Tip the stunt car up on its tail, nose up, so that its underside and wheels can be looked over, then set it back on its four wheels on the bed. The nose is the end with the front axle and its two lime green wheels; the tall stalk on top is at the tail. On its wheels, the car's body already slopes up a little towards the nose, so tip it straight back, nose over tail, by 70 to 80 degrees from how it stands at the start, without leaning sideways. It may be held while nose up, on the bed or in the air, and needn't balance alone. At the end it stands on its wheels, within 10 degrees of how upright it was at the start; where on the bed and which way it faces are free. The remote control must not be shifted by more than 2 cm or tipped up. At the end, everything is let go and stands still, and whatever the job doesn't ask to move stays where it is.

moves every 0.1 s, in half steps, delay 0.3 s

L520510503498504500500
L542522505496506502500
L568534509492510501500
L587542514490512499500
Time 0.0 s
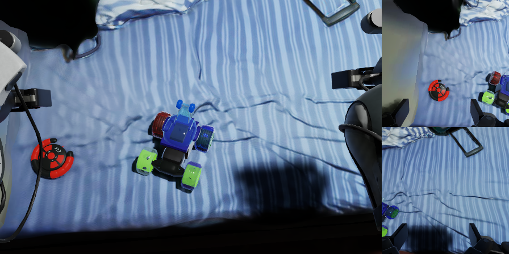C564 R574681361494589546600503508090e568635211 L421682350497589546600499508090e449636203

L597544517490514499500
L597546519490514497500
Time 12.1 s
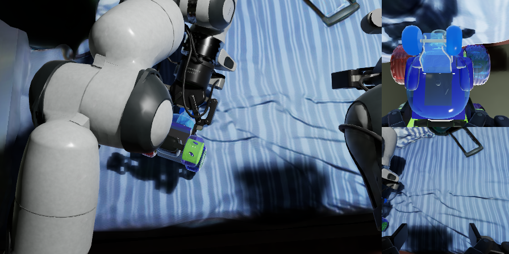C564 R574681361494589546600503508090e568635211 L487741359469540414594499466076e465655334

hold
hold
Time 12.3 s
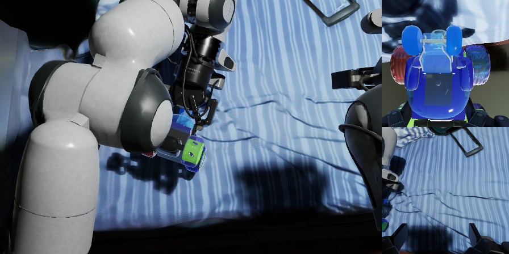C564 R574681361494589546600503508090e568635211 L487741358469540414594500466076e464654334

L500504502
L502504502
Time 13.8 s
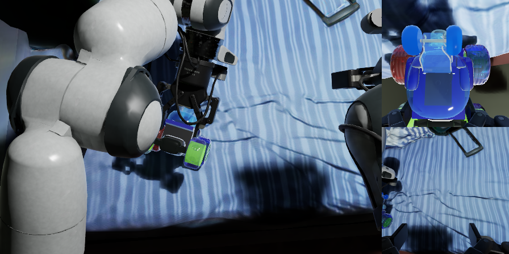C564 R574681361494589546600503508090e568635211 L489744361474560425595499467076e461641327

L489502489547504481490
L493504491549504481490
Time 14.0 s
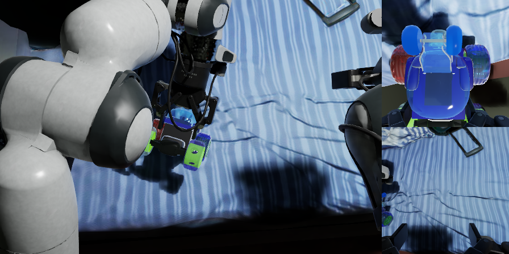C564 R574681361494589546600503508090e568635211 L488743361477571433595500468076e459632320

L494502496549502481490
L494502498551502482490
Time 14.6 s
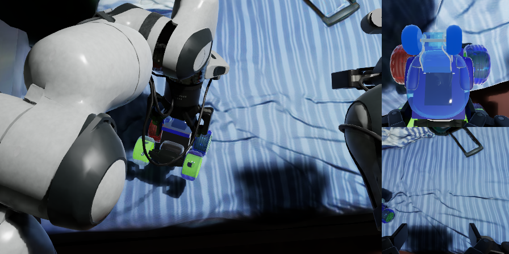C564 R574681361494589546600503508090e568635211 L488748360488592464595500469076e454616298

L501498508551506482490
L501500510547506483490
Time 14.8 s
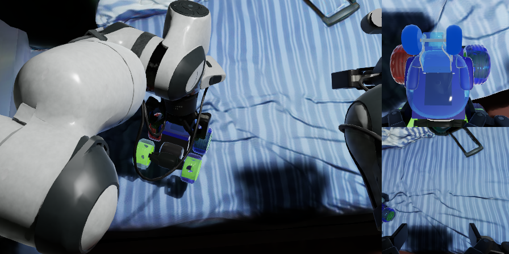C564 R574681361494589546600503508090e568635211 L487750360492597476595500469076e452613290

L503500510543506485490
L507502513535506488490
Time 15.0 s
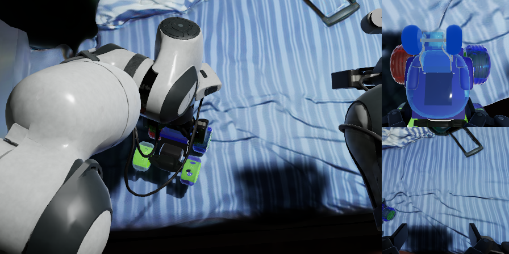C564 R574681361494589546600503508090e568635211 L487752360496599488595500469076e451611284

L511502517529506490490
L515504519521506493490
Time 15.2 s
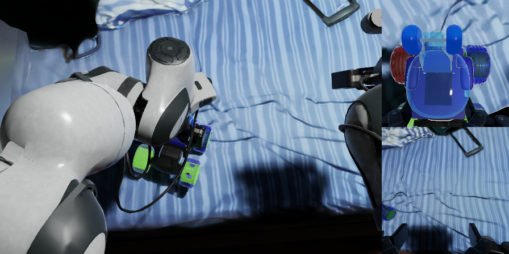C564 R574681361494589546600503508090e568635211 L486754359500600499595500469076e451610279

L516502523514506495490
L516500525510504497490
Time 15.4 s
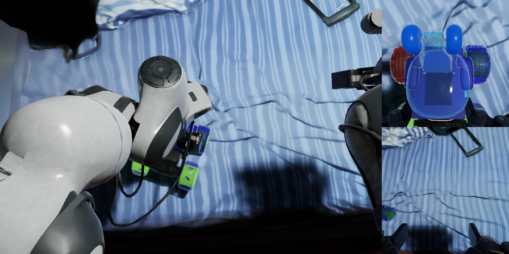C564 R574681361494589546600503508090e568635211 L486756359503600507595500469076e451609277

L518502529508504499490
L520506531506504498490
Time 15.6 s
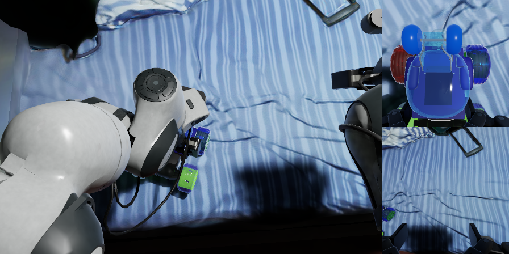C564 R574681361494589546600503508090e568635211 L485758358504599511595499468076e451609277

L522510532506506498490
L522514532506506498490
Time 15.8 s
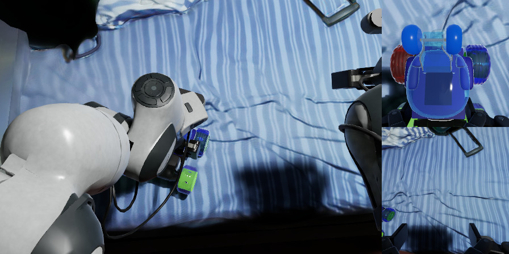C564 R574681361494589546600503508090e568635211 L485758358505599512595499468076e451609277

L522510532506506500490
L522506530506504500490
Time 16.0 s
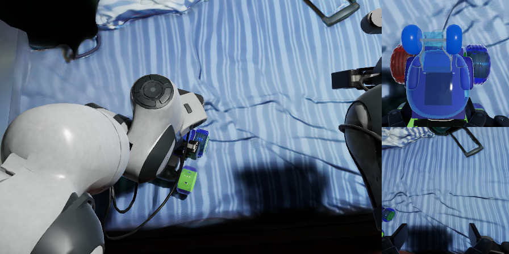C564 R574681361494589546600503508090e568635211 L485759358505599512595499469075e451609277

L522500532506504498490
L522498532504504498490
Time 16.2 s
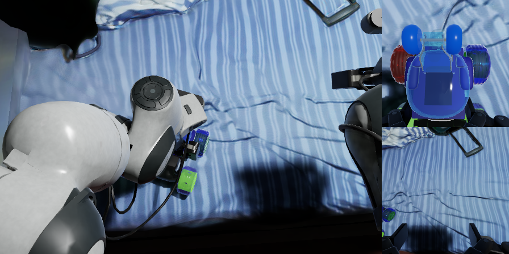C564 R574681361494589546600503508090e568635211 L485760358505599512595499468075e451609279

L520498529504504498490
L520498529504504498490
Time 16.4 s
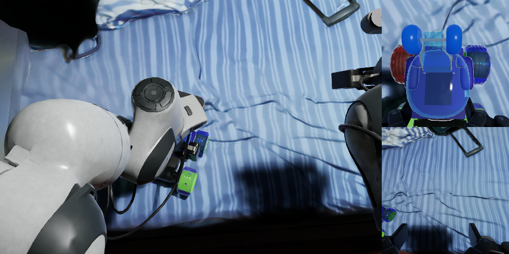C564 R574681361494589546600503508090e568635211 L485761358505599512595499468075e451610280

L520498529504504498490
L516498525
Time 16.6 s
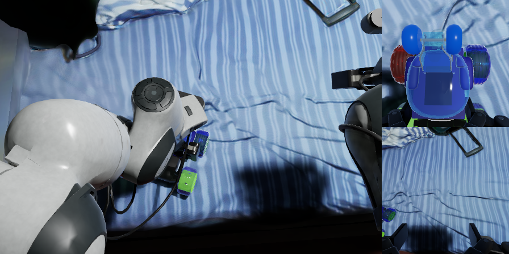C564 R574681361494589546600503508090e568635211 L485761358505599512595499468075e451610280

L511500517
L505500508
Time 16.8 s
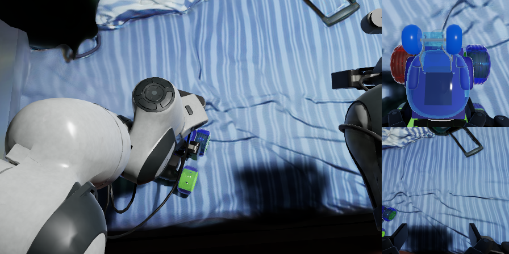C564 R574681361494589546600503508090e568635211 L486761359505599513595500468075e451610280

hold
L498498498
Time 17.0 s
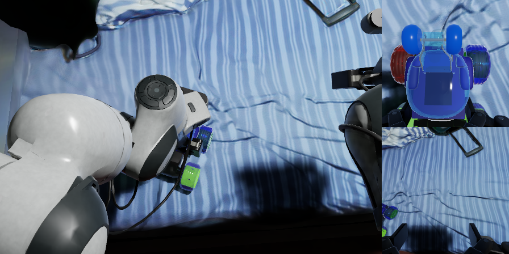C564 R574681361494589546600503508090e568635211 L487761361506599514594499467075e451610282

L496496496
L496498496
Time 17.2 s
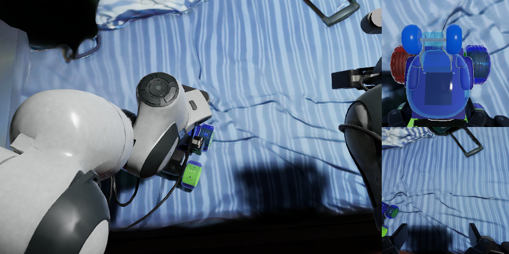C564 R574681361494589546600503508090e568635211 L488761362506599514594499467075e451610283

L496498496500500502514
L496498496500500502514
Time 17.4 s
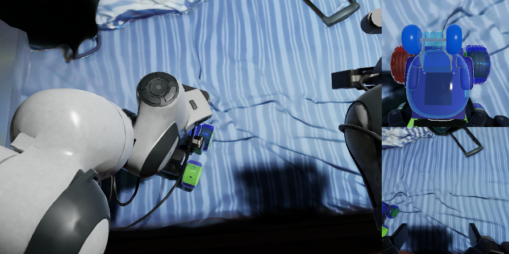C564 R574681361494589546600503508090e568635211 L488761362506599514594499467075e451610283

L496498496500500502514
L496498496500500500511
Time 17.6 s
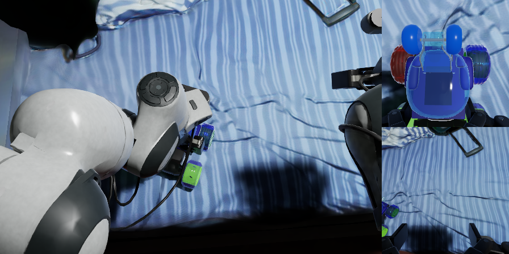C564 R574681361494589546600503508090e568635211 L488761362506599514594499467075e451610283

L496498494
L496498494
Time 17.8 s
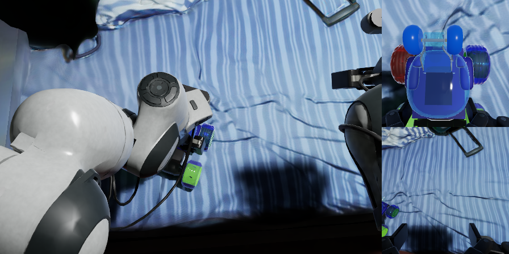C564 R574681361494589546600503508090e568635211 L488761362506599514594499467084e451610283

L497498492
L497498492
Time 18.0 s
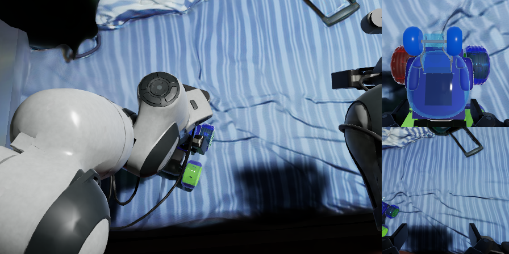C564 R574681361494589546600503508090e568635211 L488761362506599515594499467089e451610283

L497498492
L497500492
L496500494
L498482494
L498462496
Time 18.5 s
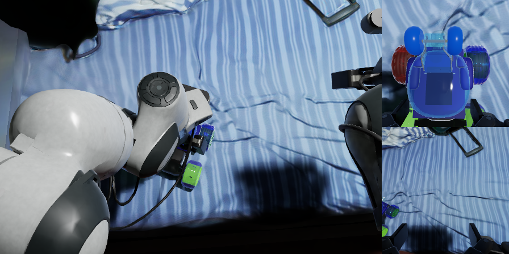C564 R574681361494589546600503508090e568635211 L488761362506599515594500467089e451610283

L498428494
L497398492
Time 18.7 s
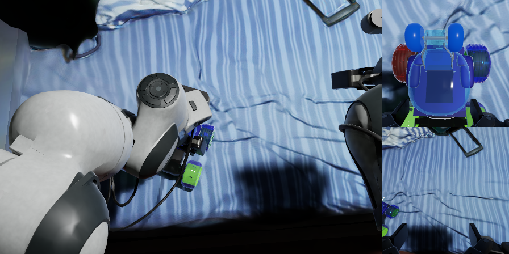C564 R574681361494589546600503508090e568635211 L488761362506599515594500467089e451610282

L499376490
L505364488
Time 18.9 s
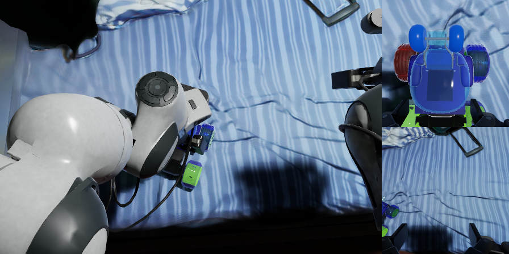C564 R574681361494589546600503508090e568635211 L487758362506599514595499467089e451610280

L509376489
L511394491
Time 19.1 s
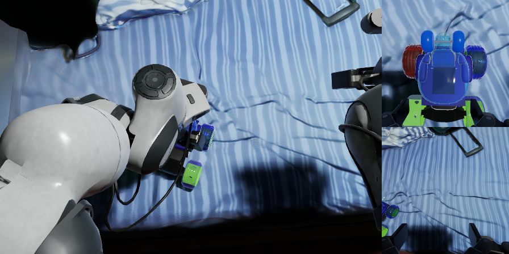C564 R574681361494589546600503508090e568635211 L486752361505599514595500468089e450609273

L512434495
L514466499496504496500
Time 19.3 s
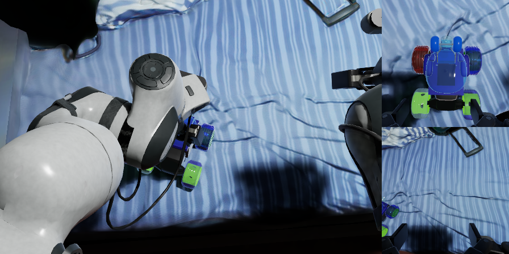C564 R574681361494589546600503508090e568635211 L485742361504599515595501468089e449608263

L516490501494504496500
L518502503494504496500
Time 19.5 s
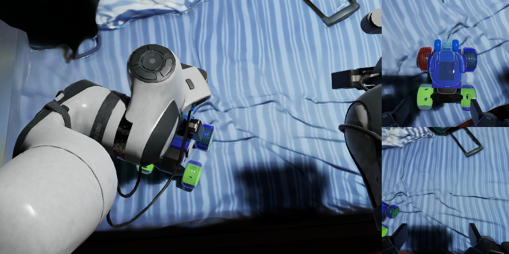C564 R574681361494589546600503508090e568635211 L485734360503599516595502468089e447608254

L518502503494504496500
L518502505494504496500
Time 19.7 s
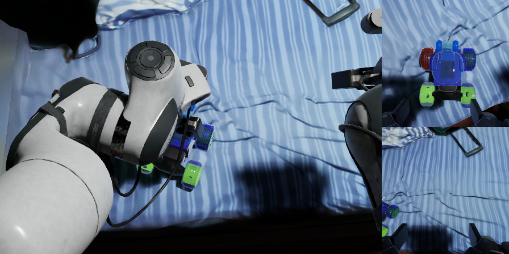C564 R574681361494589546600503508090e568635211 L485731359503599517595502468089e447609251

L518502505494502496500
L514502507
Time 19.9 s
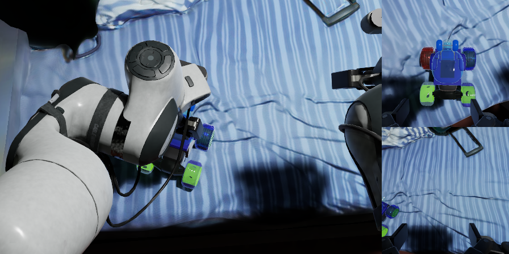C564 R574681361494589546600503508090e568635211 L485731359503599516595502467089e446609251

L509506509
L506506506
